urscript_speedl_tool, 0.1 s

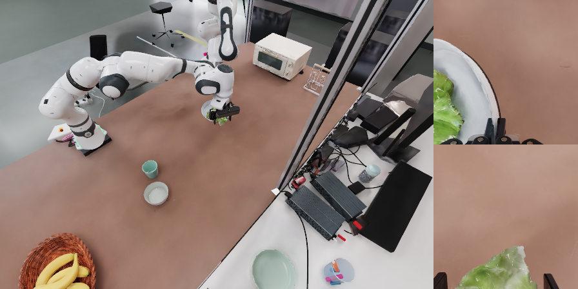R 35 885 859, -1 100 0, -95 -1 -32, 89. L -1 886 1047, 1 84 -54, -3 54 84, 4. Camera 1036, 0 79 62, 100 0 0

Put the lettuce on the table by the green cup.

speedl(in_tool([0.002, -0.002, 0.019, 0.00, 0.00, 0.00]), a=5) # right
rq_move(2) # right
speedl(in_tool([0.000, 0.000, 0.000, 0.00, 0.00, 0.00]), a=5) # left
rq_move(255) # left
